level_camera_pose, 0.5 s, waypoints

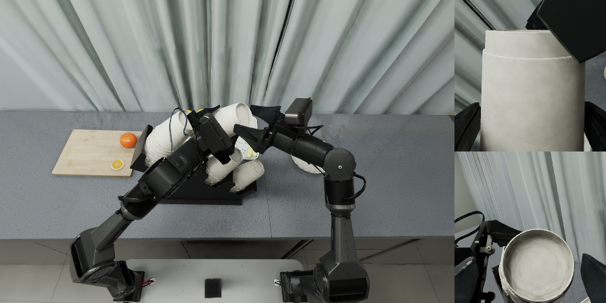R 57 411 369, -86 -1 51, 50 22 84, 80. L 6 455 392, 53 19 82, 56 65 -51, 78. Camera 883, 2 83 56, 100 -3 0
R514603342414499551550522584080 L501614348553519582556565449078

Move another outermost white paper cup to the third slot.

R512604345415499552551522583067 L501614348553519582556565449072
